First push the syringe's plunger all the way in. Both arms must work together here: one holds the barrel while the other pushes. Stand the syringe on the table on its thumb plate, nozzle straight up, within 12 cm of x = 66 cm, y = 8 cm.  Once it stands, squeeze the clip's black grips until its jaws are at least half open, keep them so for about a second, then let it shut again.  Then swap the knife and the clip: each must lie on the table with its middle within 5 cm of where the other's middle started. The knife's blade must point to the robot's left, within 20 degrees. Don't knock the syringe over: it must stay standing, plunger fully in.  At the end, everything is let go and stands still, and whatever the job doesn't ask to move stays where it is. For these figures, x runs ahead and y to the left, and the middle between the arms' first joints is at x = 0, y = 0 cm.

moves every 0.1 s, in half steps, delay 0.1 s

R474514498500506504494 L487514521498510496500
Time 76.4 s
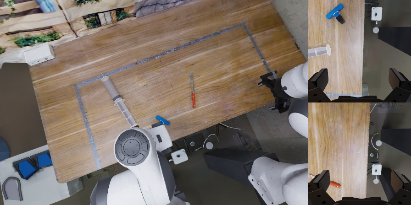C578 R607680291500600500537500407085e651594181 L492679244501600499538499408085e534594135

R451526498500514509494 L475528541499522494500
R435538497500516509490 L466540558498526492500
R437536498500516509494 L467538557498526492500
R437532498501516511490 L469530551498526492500
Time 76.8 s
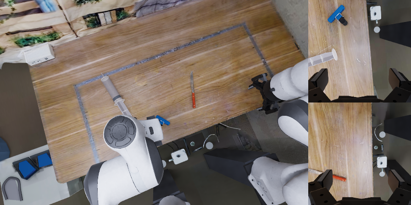C578 R597685290495600501528502404075e650593184 L487685252505600497524496403085e528590146

R439532497501516511494 L469530551498524492500
R439536497501516511490 L470534553498524492500
R437536498501516511495 L471534555498526492500
R437534498500514509490 L470532553498526492495
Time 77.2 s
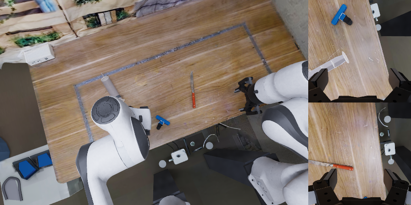C578 R585692289487599503516505401063e648591189 L481692262509599494504494400085e520587163

R436532496499514510495 L467532552498524492495
R437532498500516512488 L470532553498524492500
R438534500501516511493 L470534553498526492500
R439536497500516509488 L470534553498526492500
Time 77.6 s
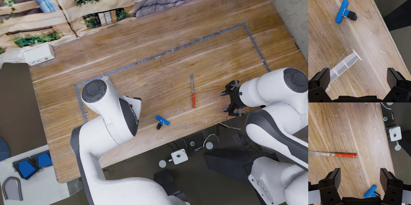C578 R572698289480598505504505400052e644589196 L474699272513599490485492401080e514588180

R436534496501516511494 L469532551497524490500
R437532498501516511490 L469532551497524490500
R439532497501516511495 L469532551498524492500
R439534497499516510490 L469532551498526492500
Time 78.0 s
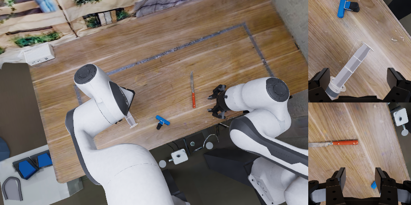C578 R561704288474596508493506400042e639587203 L468706282516598487469492405080e510592195

R437534498501516511494 L472532552498526492500
R436534499501514511489 L470532553497524490500
R436534496501516511494 L470534553497524490500
R437532498499516510490 L467532552498526492495
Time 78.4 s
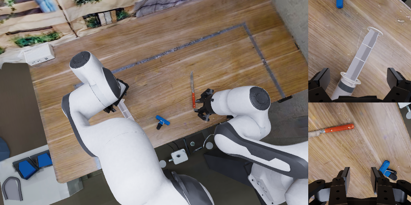C578 R547712288468594512479505402028e630587213 L461714293519596481449493414080e503602211

R437532498501516511495 L467532552498526492495
R437532498501516511489 L471532550496524493500
R442534498501514511494 L470532549496524493500
R444530499500514509490 L472528548498522492500
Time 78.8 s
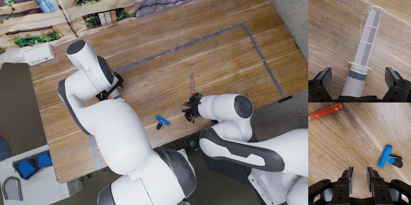C578 R534718287463591516468504405017e621589223 L455721304520595476433495426075e497613222

R448526501500512509500 L473524542498520492500
R455524497499512507492 L473522538497518495500
R462522498499510507500 L480520534498516496500
R477512499502506504500 L489512522498510496500
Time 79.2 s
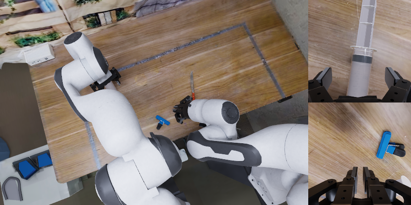C578 R525724287459589520459501409008e612593231 L450727312520594472423498436075e492626231

R479510500502504504500 L491508516498508496500
R479510500499506503500 L487508514498510496500
R479512500499506503500 L489512517499508498500
R485512502501504502495 L493512513499506498500
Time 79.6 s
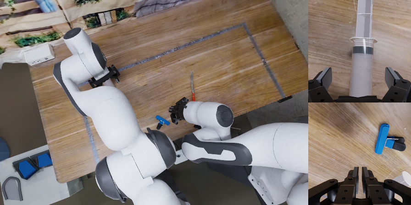C578 R520726286458588522455501411006e608595233 L447729315520593470419499441075e490634234

R488508500501504502495 L494506510499506498500
R486508499 L492504511499506498500
R488506500 L495504507
R491506500499502503500e493506513 L497506506499504498500
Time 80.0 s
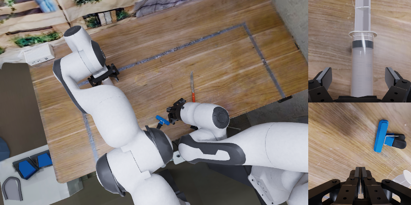C578 R518727286457588523454501411002e605597235 L446731318520593469417499444075e488639236

R492508502499504503500 L495506507
R489508501 L494506510499504498500
R490504499 L497506506
R496500497
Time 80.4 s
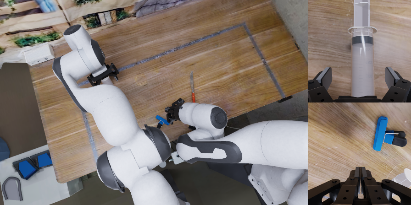C578 R516728287457587523452500412002e604598236 L445732319520593468416500446075e487643237

hold
hold
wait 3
L502524492
L505546484
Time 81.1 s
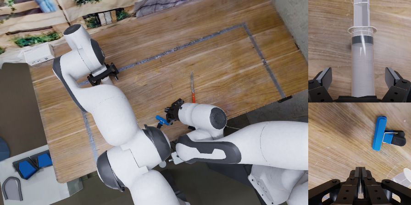C578 R516728286457587523452500412002e604598236 L445732319520593468415500447075e487644237

L507560480
L506552483
L506542485
L506542485501498502500
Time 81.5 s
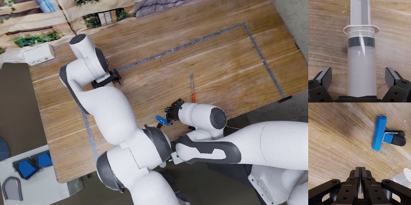C578 R516728286457587523452500412002e604598236 L446742316520592468415500447075e487643237

L507536487
L506528490
L503512496500500500460
L501506497500500500460
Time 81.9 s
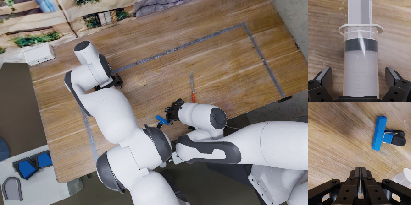C578 R516728286457587523452500412002e604598236 L448750313520593468416500446073e487642237

L498502501500500500460
L498500501500500500460
L498500501502500499460
L500500500500500500460
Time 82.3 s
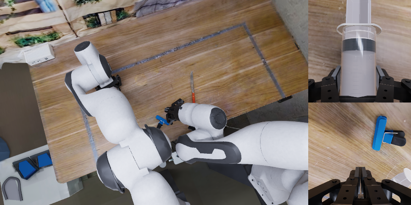C578 R516728286457587523452500412002e603598236 L448750313520593468416500446045e487642237

R483512498 L500478500500500500460
R465524494 L500456500500500500460
R455530493 L500450500500490500490
R462526498 L501466497500480500490
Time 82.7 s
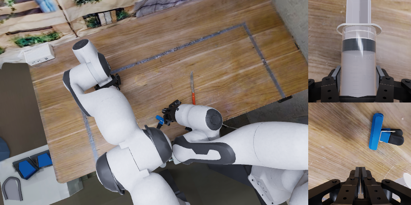C578 R513730285457587523452500412002e601599236 L448747313520593468416500446044e488641236

R481512503 L501494497500486500490
R483510502 L501500497500482500490
R483512498 L504494503500474500490
R482514496 L500492500502478499490
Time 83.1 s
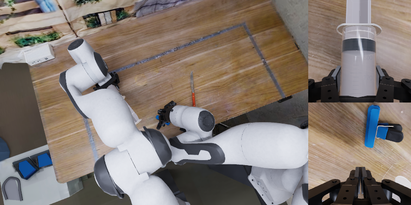C578 R508734285457587524452500412002e595603237 L448743313524593471424499435044e487638235

R484510500 L497492499502480499490
R488508502 L503494501501476502490
R486508499 L503494501500476500490
R486510496 L500494500500474500490
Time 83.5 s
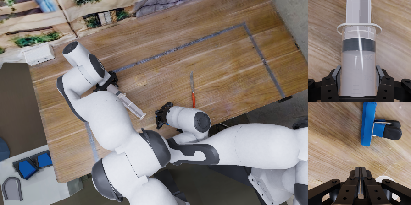C578 R504736284457587523452500412002e592605237 L448741313529593476438500422044e486635233

R487508501 L500494500500472500490
R489508501 L500494500501478502490
R494506501 L502496499502490499490
hold
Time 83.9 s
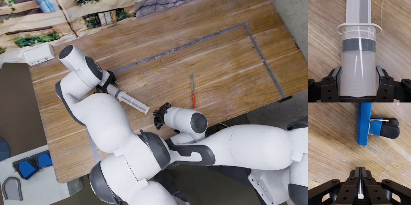C578 R502738284457587523452500412002e590607236 L448740313533593481452499412044e486633232

hold
hold
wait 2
R482500510
R465500519
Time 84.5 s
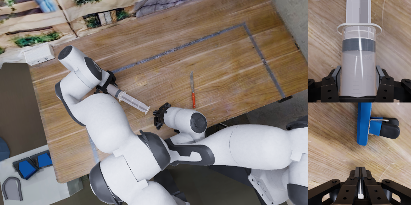C578 R502738284457587523452500412002e589607236 L448740313533593482452500412044e486633232

R452500524
R454504525
R454504528
R445502533 L504500498
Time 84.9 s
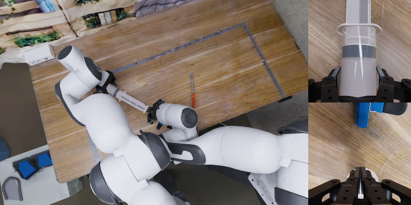C578 R493738289457587523452500412002e584611233 L448740313533593482452500412044e486633232

R440502533
R444502531
R451502527
R453502526
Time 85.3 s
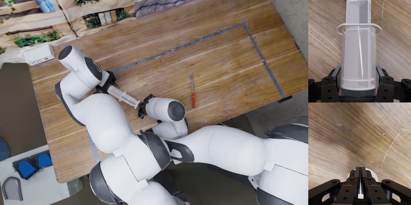C578 R482738295457587523452500412002e578616231 L448740313533593482452500412044e486633232

R458502523
R463502520
R479502512
R482502510
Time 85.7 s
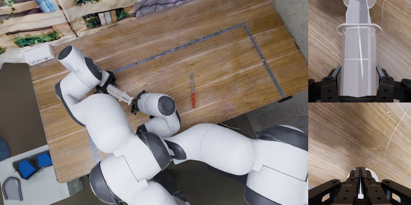C578 R474738299457587523452500412002e574621231 L448740313533593482452500412044e486633232

R481502511
R480502509
R483502507
R487502505
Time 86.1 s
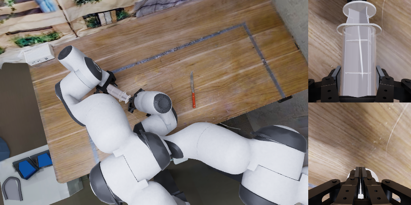C578 R471738301457587523452500412002e572624231 L448740313533593482452500412044e486633232

R486502508
R486502508
R486502508
R486500508
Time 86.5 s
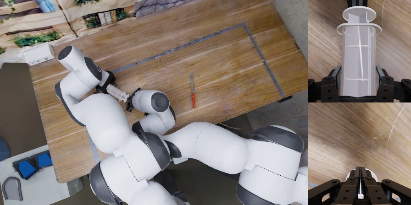C578 R469738302457587523452500412002e571625231 L448740313533593483452500412044e486633232

R489500506 L506500499
R491500505 L508500498
R493500504 L510500497
R493498504 L510500497
R493498504 L510498497
R493498504 L510498497
R493498504 L510498497
R493498504 L510500497
R518490492 L510500497
R541482480 L510500497
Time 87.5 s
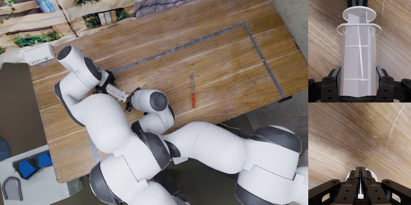C578 R469738302457587523452500412002e572625231 L447740313533593483452501412044e486633232

R565480480 L504500498
R570488491 L491500500
R572500510 L492500498
R570504516
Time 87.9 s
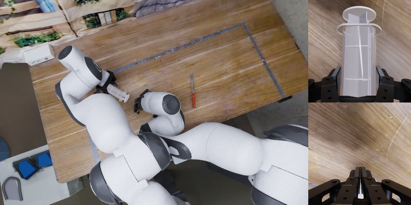C578 R481735300457587523452500412002e578617232 L448740313534592482452500412044e486633232

R570502514501500502514
R569500512501500502505
R569500512
R569500512
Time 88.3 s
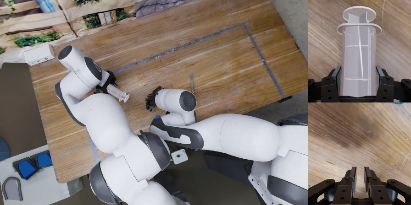C578 R495736303457587524452500413009e586611239 L448740313533593482452500412044e486633232

R570498514
R569500512
R569500512500500500507 L514492508506500515490
R569500512500500500507 L527486515514500529490
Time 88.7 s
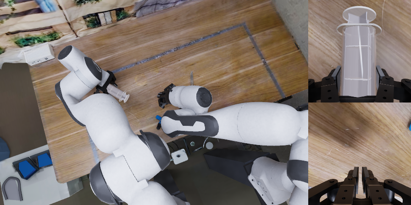C578 R509736307457587524451500413008e596607246 L448740314532593483452500412044e488631231

R569498512501498502507 L544478514518500536490
R569498512 L541480507517498534490
R570500514 L524486507516498532490
R566500512 L527486508516498532490
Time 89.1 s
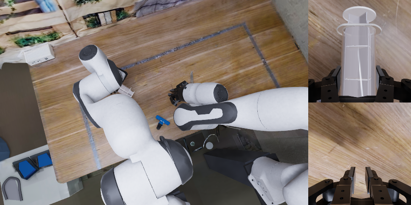C578 R524736310456587524452500412015e608605255 L455736318509599495452499412044e499618227

R564500513500500500505 L536486512517498534490
R567500513500500500505 L536486512517498534490
R567498513500498500506 L533494509517498534490
R567496513 L529494511517498534490
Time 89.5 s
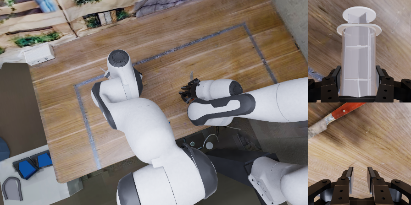C578 R538737313457587524451500413021e619604259 L462733321485599507453499412044e510611224

R567498513 L532496512518498533490
R567498513 L535496513517498534490
R566498512501500502505 L531496515517498534490
R564498513501500502505 L532498517517498534490
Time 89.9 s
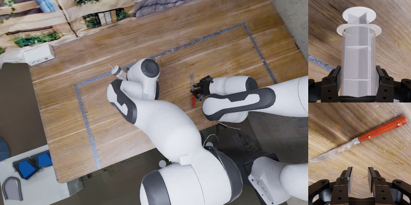C578 R552737316457587524451500413023e632603261 L469732325462591518454499411044e524610224

R564498513501498502505 L532496517518498533490
R565498514 L530494513519498535490
R565498514 L531494515518498536490
R564500513 L532494517518498536490
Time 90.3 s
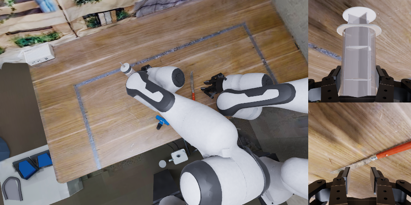C578 R567737319457587524452500413029e644603261 L477731328441576528455499411044e545617226

R558500509501500502505 L533494518518498533490
R553498509501500502505 L529492520518500533490
R547498511500498500505 L529492519518500533490
R540498510 L528492517517498532490
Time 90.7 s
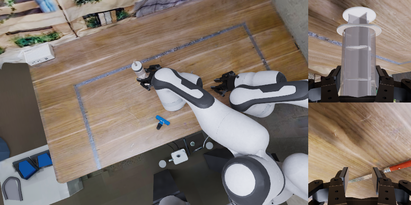C578 R579737322456587524451500413034e653603259 L484730332425556536456499410044e568633224

R523496505 L518492508511498519490
R518496504 L510498506507498512490
R520496503 L502500508508498510490
R523498504 L505504509507500512490
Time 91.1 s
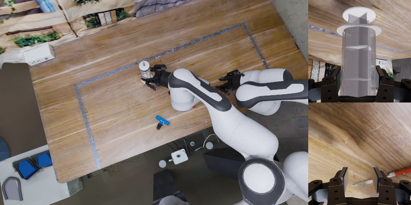C578 R584737323456587524452499413035e657602257 L488730334418542539457500410044e579645221

R520498503 L511512503504500507490
R512498500 L504508498
R513496502 L496506500
R508496502 L496504502
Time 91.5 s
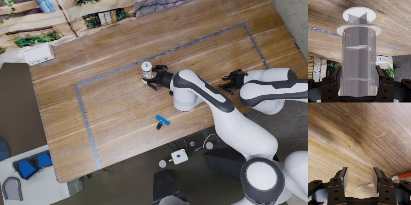C578 R588737324457587524452499413035e659602256 L489733335416538540457500410044e581651221

R510498501 L501508502
R510498501 L499508503
R513498502 L498512501
R507498501 L500512500
